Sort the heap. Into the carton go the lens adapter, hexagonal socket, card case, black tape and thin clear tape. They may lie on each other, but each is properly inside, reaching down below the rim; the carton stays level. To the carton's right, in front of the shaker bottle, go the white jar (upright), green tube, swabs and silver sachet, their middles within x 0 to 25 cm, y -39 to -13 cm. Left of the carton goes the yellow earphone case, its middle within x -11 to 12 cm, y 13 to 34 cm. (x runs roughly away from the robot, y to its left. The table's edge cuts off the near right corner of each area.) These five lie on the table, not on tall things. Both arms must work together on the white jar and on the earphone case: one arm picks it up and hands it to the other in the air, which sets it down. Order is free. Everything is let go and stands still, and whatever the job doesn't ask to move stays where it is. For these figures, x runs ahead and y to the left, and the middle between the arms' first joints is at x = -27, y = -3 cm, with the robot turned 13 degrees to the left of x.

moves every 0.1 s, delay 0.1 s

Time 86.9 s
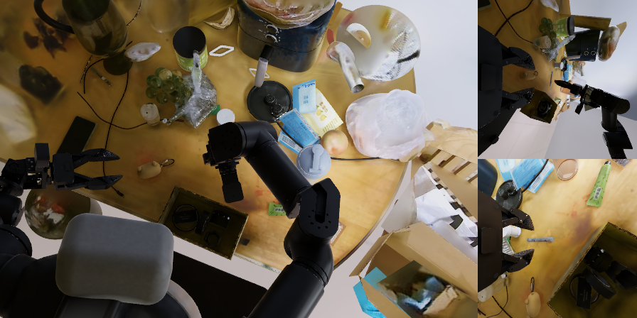C576 R486848341495598517403500477047e532750275 L421826329591537518525487404049e346776236

R500519502500499499495
R499516501
R502513500
R501509499
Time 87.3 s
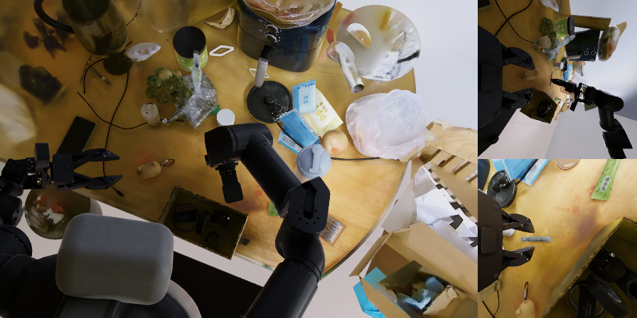C576 R486856342495598517403500475037e528752276 L421826329591537518525487404049e346776236

R501505499
R501503499
R501502499
hold
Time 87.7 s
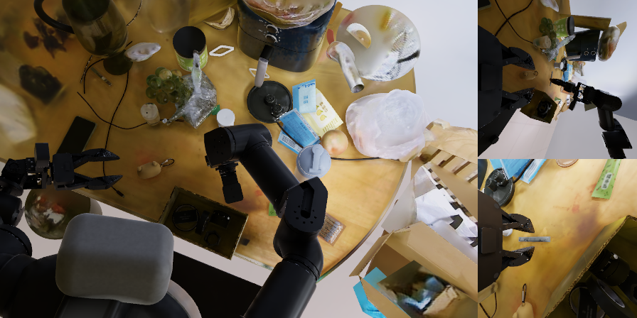C576 R486857342496598517403500475037e527752276 L421826329591537518525487404049e346776236

hold
R501501499499500500462
R501501500500500500462
R501500500500500500473
R500500500500500500486
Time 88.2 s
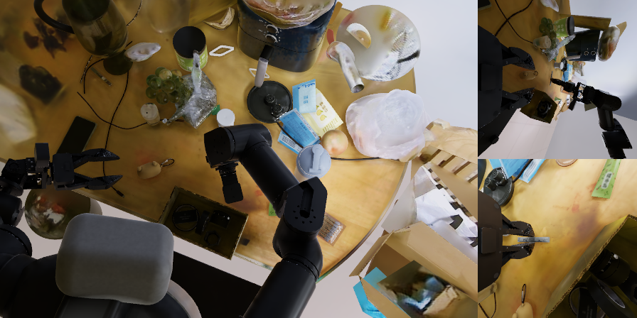C576 R486857342495598517403500475014e527752276 L421826329591537518525487404049e346776236

R501500500500500500486
R501500500500500500486
R501490499
R501480499
R503466497
R506458492
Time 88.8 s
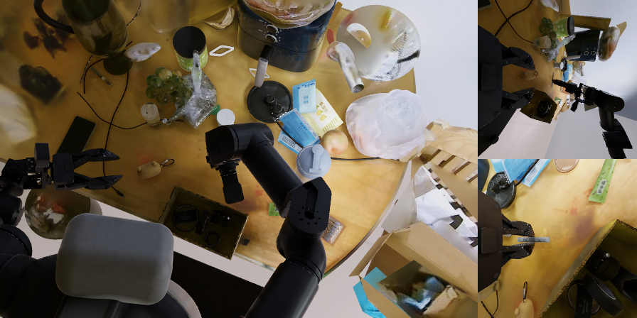C576 R487852340496599516403500475014e530751276 L421826329591537518525487404049e346776236

R507466491
R506476492
R503488495
R501495500
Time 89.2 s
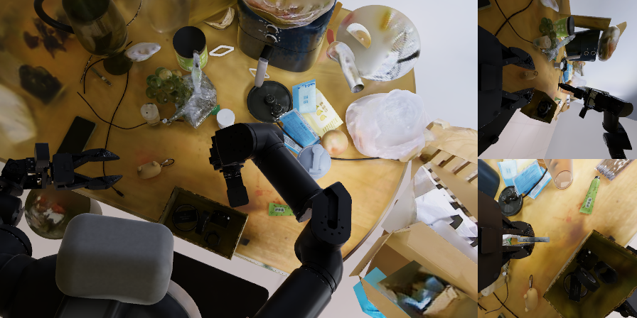C576 R490841337496599517403500475014e538748272 L421826329591537518525487404049e346776236

R499498500
hold
hold
hold
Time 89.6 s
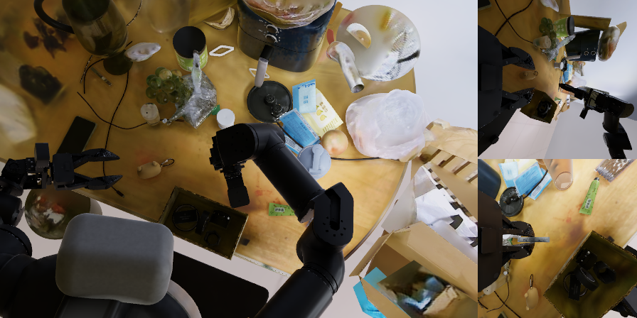C576 R490840336496598517403500475014e539748271 L421826329591537518525487404049e346776237

hold
R508494488500508500490 L512501509501503504525
R517488475500515500490 L525502518501506507525
R526486460499521500490 L542497529504510510518
R528484452499525501490 L550498534504512513507
